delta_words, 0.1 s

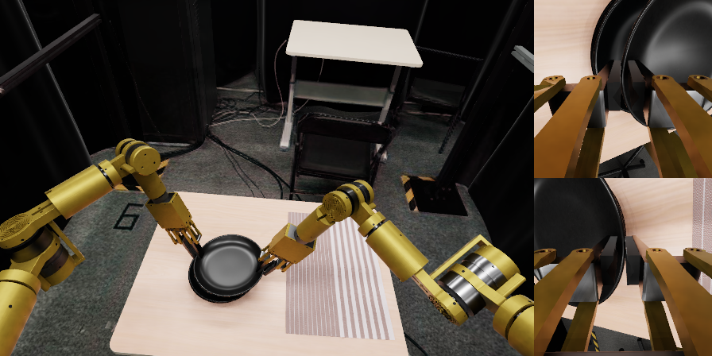R 22 847 535, -38 91 17, 89 41 -20, 8. L -178 849 587, 33 94 -8, 92 -34 -20, 7. Camera 942, 3 68 74, 100 -4 0

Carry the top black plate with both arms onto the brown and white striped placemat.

R right 15 down 1 near 1 ccw 1 close 8 L right 14 near 5 ccw 1 close 7
